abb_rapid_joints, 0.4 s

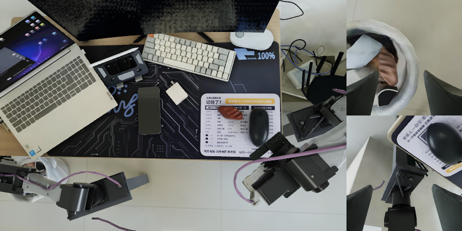R joints 110 86 72 -77 1 0, -70 -199 877, 3 -1 -100, 94 35 2, 86. L joints 61 203 148 10 -11 -19, 272 936 393, 17 70 -69, 98 -13 11, 66. Camera -4 7 1724, 17 6 -98, -32 -94 -12
T_ROB_R: MoveAbsJ [110.5,85.5,71.5,-76.9,1.4,-0.1], vmax, fine, tool0;
T_ROB_R: g_MoveTo 85.8;
T_ROB_L: MoveAbsJ [61.0,203.1,148.1,10.1,-10.7,-19.5], vmax, fine, tool0;
T_ROB_L: g_MoveTo 65.6;

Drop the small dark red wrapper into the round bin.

T_ROB_R: g_MoveTo 86.7;
T_ROB_L: MoveAbsJ [61.3,202.7,148.3,9.9,-10.9,-19.1], vmax, fine, tool0;
T_ROB_L: g_MoveTo 65.5;
